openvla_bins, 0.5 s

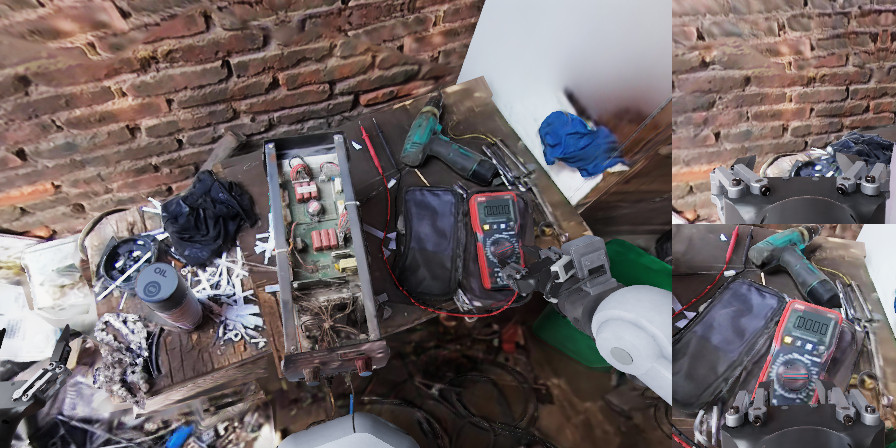R 314 54 749, -9 -23 97, 91 -40 -1, 47. L -437 153 608, -6 -77 64, 100 -5 4, 90. Camera 772, 0 -43 -90

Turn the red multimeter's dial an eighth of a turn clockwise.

128 126 134 129 129 129 132 128 128 128 128 128 128 255
